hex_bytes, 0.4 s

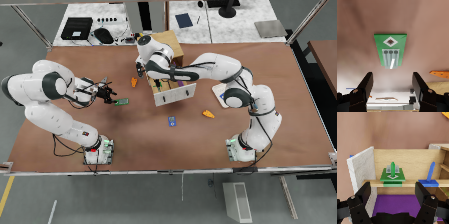R -92 891 628, 9 100 3, -29 0 96, 80. L -443 1122 634, 60 79 9, -14 -1 99, 66. Camera 1192, -2 91 41, 100 2 0

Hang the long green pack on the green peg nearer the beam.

80C80080280080080017A7F97F7801800800800401
